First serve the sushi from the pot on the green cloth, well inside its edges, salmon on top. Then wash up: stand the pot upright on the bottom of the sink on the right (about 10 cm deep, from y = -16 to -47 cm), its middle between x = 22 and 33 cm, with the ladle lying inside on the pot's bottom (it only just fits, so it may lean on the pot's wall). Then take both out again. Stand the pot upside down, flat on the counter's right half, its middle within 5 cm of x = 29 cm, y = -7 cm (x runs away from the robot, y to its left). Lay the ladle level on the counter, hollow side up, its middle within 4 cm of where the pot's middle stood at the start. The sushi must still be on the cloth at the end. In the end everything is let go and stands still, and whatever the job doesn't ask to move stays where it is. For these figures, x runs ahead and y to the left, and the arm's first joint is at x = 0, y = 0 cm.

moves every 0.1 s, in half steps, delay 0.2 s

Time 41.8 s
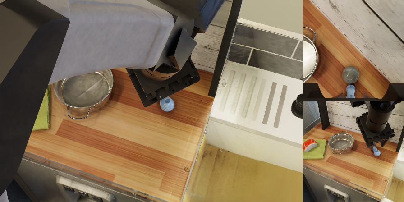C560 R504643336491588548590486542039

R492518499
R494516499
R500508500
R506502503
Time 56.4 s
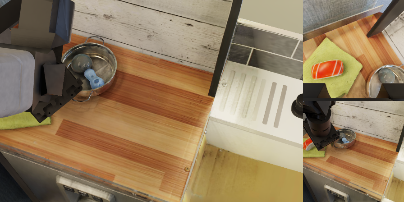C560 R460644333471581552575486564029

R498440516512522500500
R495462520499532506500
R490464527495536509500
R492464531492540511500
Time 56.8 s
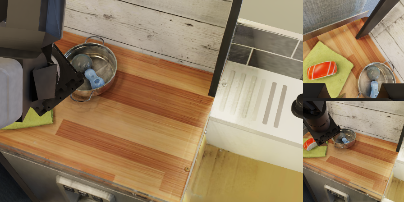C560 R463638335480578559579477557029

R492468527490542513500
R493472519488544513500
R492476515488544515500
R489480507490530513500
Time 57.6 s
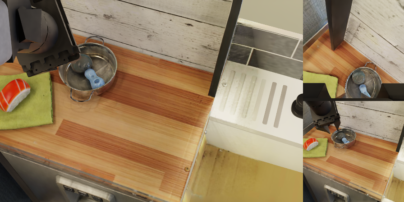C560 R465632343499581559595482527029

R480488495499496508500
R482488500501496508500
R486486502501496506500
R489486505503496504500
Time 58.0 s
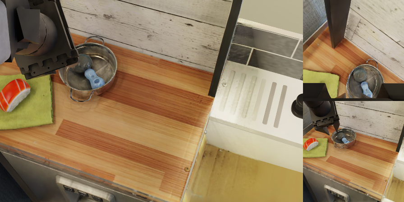C560 R465633342500583557595483525029

R492488503503496504500
R494492501
R498492502
R500492502
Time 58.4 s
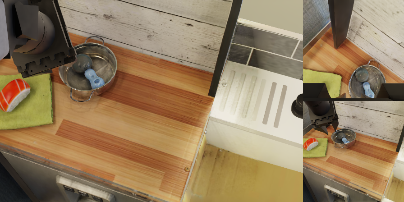C560 R463632342497583556595486527029

R502494502
R504498503
R504500501
R504500501
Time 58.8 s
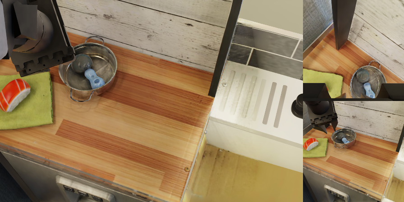C560 R463631342496582557595486527029

R501522506
R498538512500502498500
R498552514
R498562516
R497568510
R497560504
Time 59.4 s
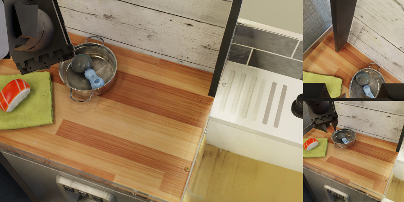C560 R462632344496581558595485527029

R497552504
R499548504
R499550504499504496500
R500552500
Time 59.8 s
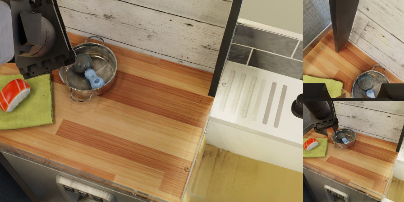C560 R462637345496581558595486527029

R500552498
R503548496
R505542495
R505538495
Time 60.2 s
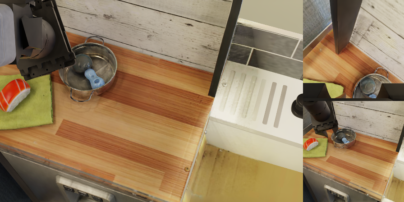C560 R461640346495581558595486527029

R505536493
R503536490496504497500
R503536490494504497500
R504536488494504497500
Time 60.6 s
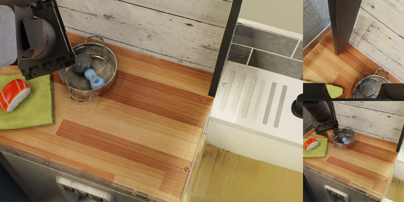C560 R461640347495580559595485527029

R504530488494502497500
R503518494
R502504502
R501498506
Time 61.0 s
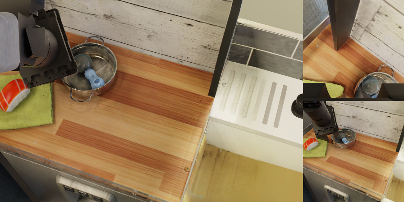C560 R461645345497582557595486527029

R499498504
hold
hold
hold
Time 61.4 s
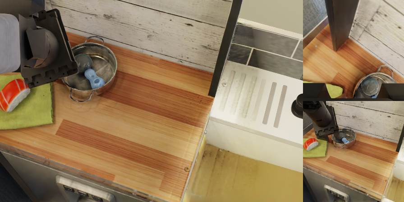C560 R462645346497582558595485526029

R500500498500500500472
R500500498500500500472
R500500498500500500485
hold
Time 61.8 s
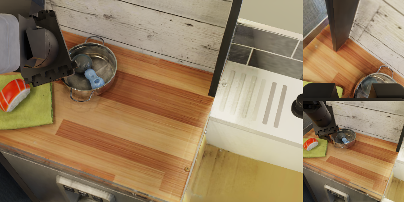C560 R462645346497582558595485526010

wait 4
R498494498
R498486498
R509450491500504500497
R520416486500506500497
R548418474500514500497
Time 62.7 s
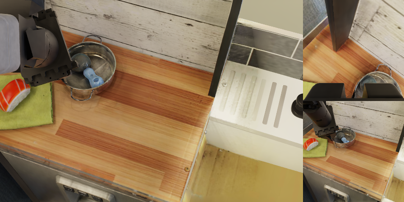C560 R462645346498582558595484526004

R570426475504520499497
R591452469504526499497
R569472469500520498497
R563480464498518498497
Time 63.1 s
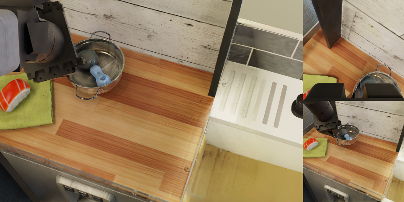C560 R468637342502581558597484519004

R566484456498516498497
R581486448498520498497
R568484456498516498497
R562484460498514498497
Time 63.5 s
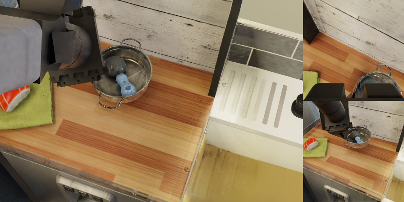C560 R479636338510581558598484506004

R562484460500514498497
R573484453500516498497
R562484460500514498497
R559482461500512498497
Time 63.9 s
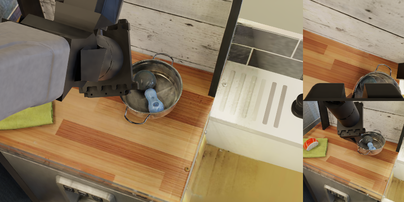C560 R490636332517582555598483494004

R559484461502512498497
R572482457502516498497
R561482464502514498497
R559482465502512498497
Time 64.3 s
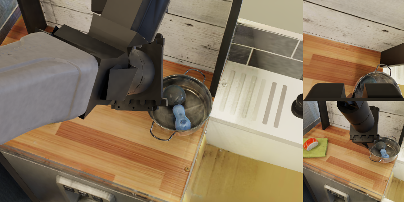C560 R501636326524582553597482483004

R563482468502512498497
R577482464503516496497
R566482472501512496497
R569480479503512496497
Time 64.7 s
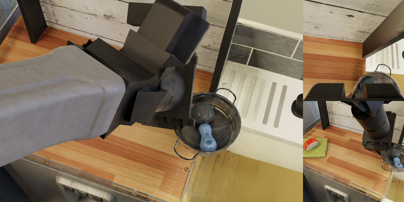C560 R511636319530581550594482472004

R579476482503512494497
R596472474505518495497
R579474482505514495497
R579478482505512495497
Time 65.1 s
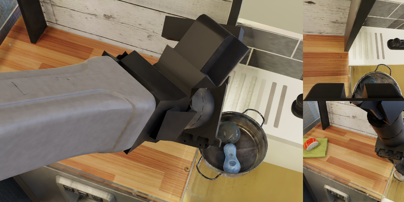C560 R520636313535582545591482463004

R581482482505512495497
R594484476505516493497
R587508481505514491497
R571530495506506489497
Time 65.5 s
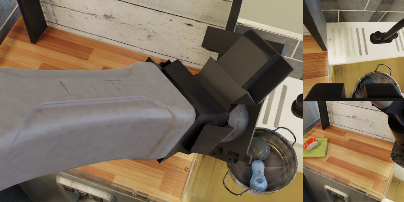C560 R530637308539583541587482453004

R560542506506502489497
R549554508506498489497
R544564504506498489497
R538572503506498489497
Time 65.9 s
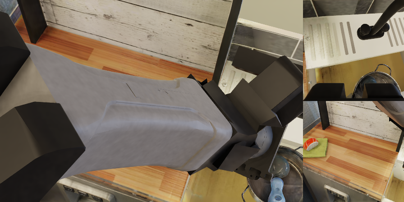C560 R537645306541583538584482448004

R534548504506498489497
R535538509508498489497
R539528511508498487497
R539530511508498487497
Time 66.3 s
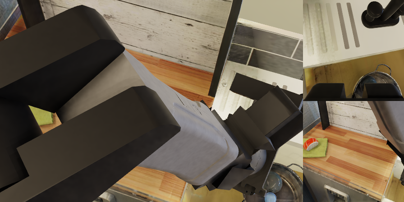C560 R537658305540584536584483448004

R529532506507498491497
R524526503505498491497
R526518503505498491497
R526512503505498491497
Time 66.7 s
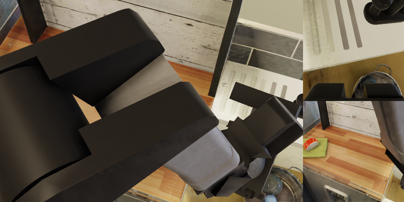C560 R539664306541583538583482448004

R526510503505498491497
R524510503505498493497
R520512501505498495497
R520514501503498494497
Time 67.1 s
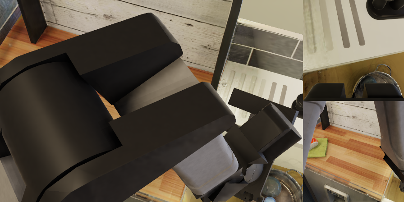C560 R540668306543582538583481448004

R518508500503498494497
R518502500503498494497
R516498498503498496497
R516498498
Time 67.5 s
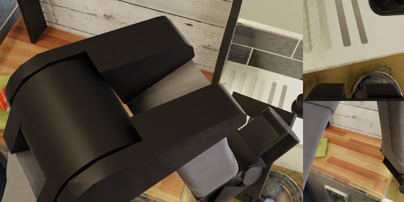C560 R540670306543581539583481448004

R514498498
R514498500
R512498502
R508498503
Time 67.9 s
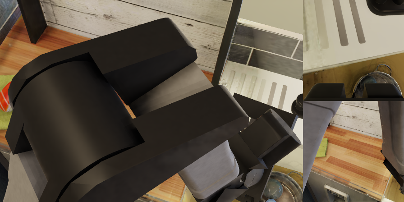C560 R541670306544581539583480448004

R505498505
R505496505
R503498504
R504498503
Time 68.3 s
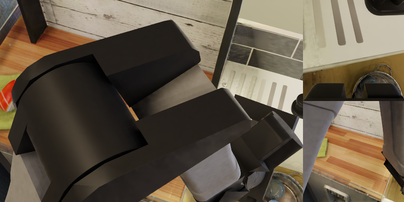C560 R542670305544581539583480448004

hold
hold
hold
hold
